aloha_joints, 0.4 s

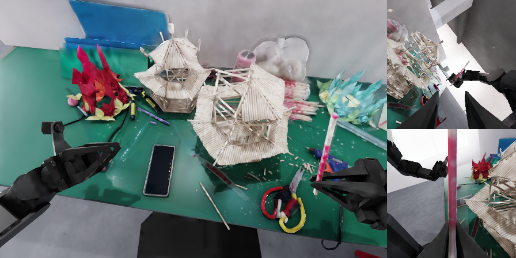R joints 11 86 41 -123 -48 31 -29, 287 -200 234, 23 97 -12, 93 -25 -27, 8. L joints -14 -53 -26 101 109 -57 -24, 357 192 230, 31 -90 30, -58 7 81, 34. Torso joints 69. Base. Camera 217 26 550, 50 0 -87, -1 -100 0
[-0.240, -0.931, -0.447, 1.770, 1.907, -0.998, -0.414, 0.34, 0.193, 1.498, 0.712, -2.139, -0.831, 0.541, -0.506, 0.08, 0.069, 0.000, 0.000, 0.000]

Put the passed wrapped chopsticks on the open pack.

[-0.246, -0.936, -0.448, 1.776, 1.907, -0.998, -0.414, 0.35, 0.137, 1.626, 0.602, -1.871, -0.831, 0.829, -0.509, 0.00, 0.069, 0.000, 0.000, 0.001]
